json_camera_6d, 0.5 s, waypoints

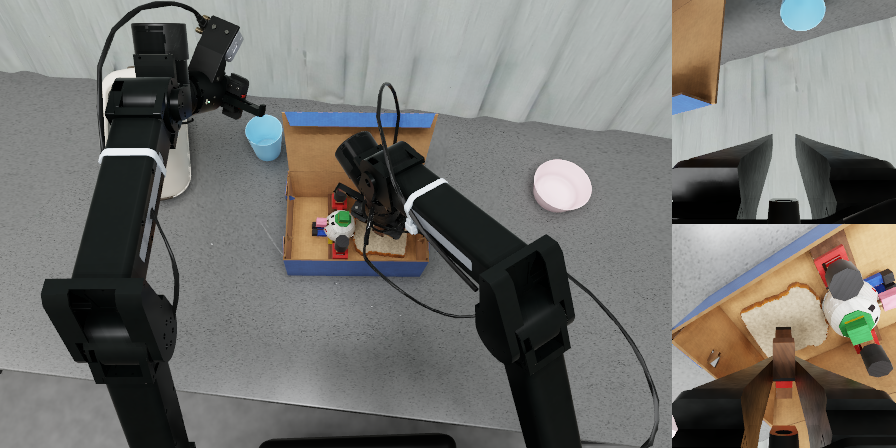R 81 -3 907, 8 25 97, -86 -47 19, 17. L -152 -215 791, 35 -33 88, -88 -43 18, 19. Camera 956, 1 -40 -92
{"right": {"position": [0.081, -0.003, 0.907], "rotation": [-0.502, 0.846, -0.179, -0.861, -0.471, 0.191], "gripper": 0.017}, "left": {"position": [-0.152, -0.215, 0.791], "rotation": [-0.316, 0.839, 0.443, -0.883, -0.431, 0.185], "gripper": 0.019}}

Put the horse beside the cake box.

{"right": {"position": [0.080, 0.003, 0.928], "rotation": [-0.502, 0.846, -0.177, -0.861, -0.472, 0.189], "gripper": 0.000}, "left": {"position": [-0.151, -0.215, 0.791], "rotation": [-0.320, 0.836, 0.445, -0.880, -0.436, 0.187], "gripper": 0.020}}
